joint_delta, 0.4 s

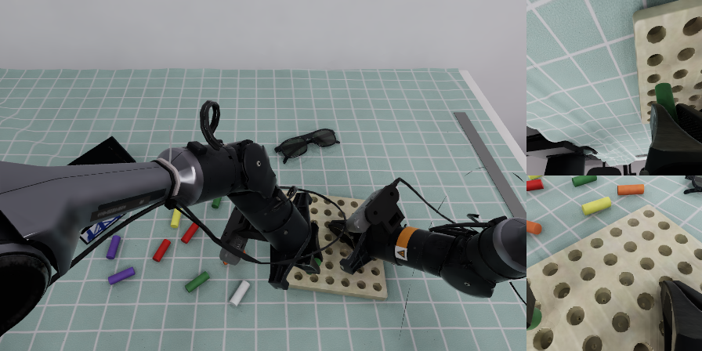R joints 16 109 -28 -37 -46 10, 332 -113 25, 58 60 -55, 72 -70 -1, 0. L joints -45 111 -75 -37 48 -89, 248 -54 67, -14 -50 -86, 95 -32 4, 12. Camera 25 32 554, 63 -2 -78, -2 -100 2

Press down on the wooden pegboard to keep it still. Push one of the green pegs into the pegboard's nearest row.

R500498500494516508500 L493507510491478506488
